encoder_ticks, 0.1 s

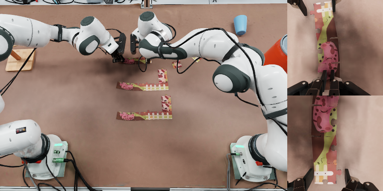R joints 35 62 14 -62 -14 121 -43, 553 4 12, -1 0 -100, 100 5 -1, 65. L joints 16 52 -46 -111 33 152 51, 540 159 16, -3 -37 -93, -100 9 0, 12. Camera -87 6 1038, 35 2 -94, 1 -100 -2
2444,2752,2210,1344,1890,3428,1557,65,2227,2640,1521,786,2418,3780,2623,12

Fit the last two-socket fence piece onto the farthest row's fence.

2415,2659,2210,1215,1900,3464,1586,56,2222,2642,1526,786,2422,3782,2622,12
